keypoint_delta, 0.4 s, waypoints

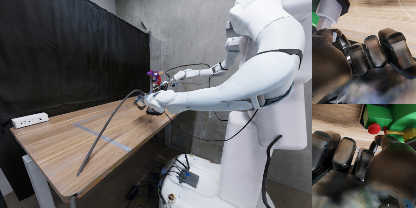R 27 195 1121, -36 86 -36, 70 0 -71, 0, tips -15 -157 236, -17 -163 237, -5 -143 145, 21 -137 143, 37 -147 131. L -53 196 756, 25 59 77, -95 1 30, 0, tips -34 165 220, -38 173 223, -20 155 132, 0 156 130, 15 166 116. Camera 294, 0 26 97, 100 0 0

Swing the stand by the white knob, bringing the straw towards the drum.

R500500500i500499500m500500500r500500500l500500500 L528541506529483504527480501t500500500r500500500
